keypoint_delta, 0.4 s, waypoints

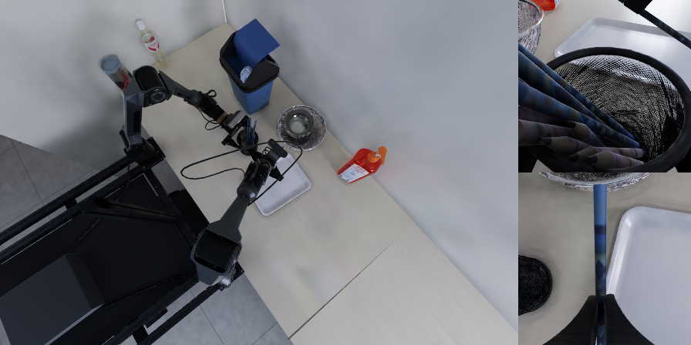R 38 798 261, 19 87 45, 71 19 -68, 7. L -56 844 372, 72 41 -56, -61 0 -79, 86. Camera 911, 0 97 26, 100 0 0

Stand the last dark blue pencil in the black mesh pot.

R453456512506432571504429592 L500500500510500512490500487
